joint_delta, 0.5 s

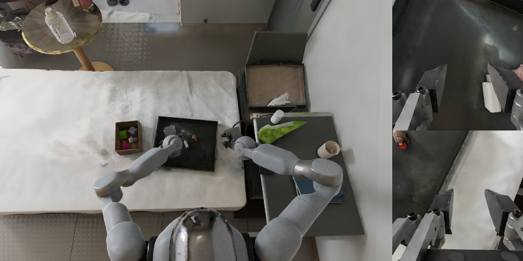R joints 12 41 -77 94 104 -27 31, 551 -190 154, 44 13 -89, 33 -94 3, 37. L joints 14 -64 44 -75 -105 14 -57, 614 115 95, 52 1 -86, 22 -97 13, 49. Camera 41 17 1451, 41 -2 -91, -3 -100 1

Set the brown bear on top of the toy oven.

R529506460500515519493501 L509405494568508480478501
